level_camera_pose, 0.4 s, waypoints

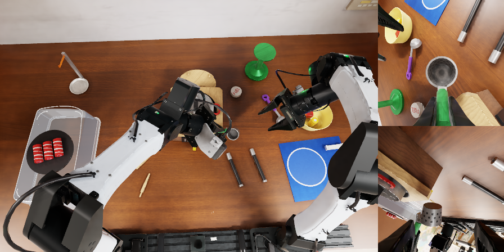R 229 651 274, -66 74 -12, 57 39 -72, 54. L 86 641 237, 76 65 8, -49 65 -58, 11. Camera 796, 0 93 36, 100 0 0
R557663318434574488557539428054 L521660309576565508451565442011

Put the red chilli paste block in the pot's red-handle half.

R569668323449585483575533442046 L511649316581558511464563431000
